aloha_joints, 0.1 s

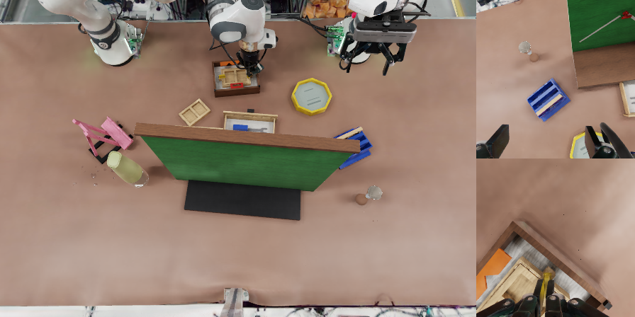R joints 39 35 37 -113 -33 138 -40, 141 61 54, 0 -1 -100, 68 73 -1, 5. L joints -69 -46 29 -142 40 110 -42, 389 366 389, 36 7 -93, -22 -96 -16, 85. Camera 870 30 1042, -34 -1 -94, 0 100 -2
[-1.199, -0.796, 0.498, -2.486, 0.695, 1.925, -0.734, 0.99, 0.689, 0.609, 0.654, -1.979, -0.571, 2.413, -0.690, 0.06]

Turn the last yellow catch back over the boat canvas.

[-1.199, -0.796, 0.498, -2.486, 0.695, 1.925, -0.734, 1.00, 0.744, 0.599, 0.599, -1.983, -0.550, 2.447, -0.451, 0.00]
